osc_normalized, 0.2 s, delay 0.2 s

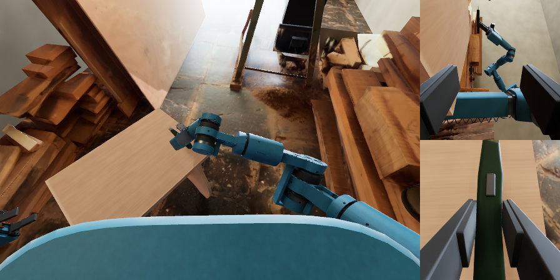R 518 110 655, 41 40 -82, 69 -72 0, 21. L 215 582 671, 43 -90 9, 1 11 99, 54. Base. Camera 65 -1 1262, 59 -1 -81, -2 -100 -1

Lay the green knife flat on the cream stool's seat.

[0.016, -0.010, -0.043, -0.006, -0.011, 0.002, 1.00, 0.000, 0.000, 0.000, 0.000, 0.000, 0.000, -0.49, 0.000, 0.000, 0.000]
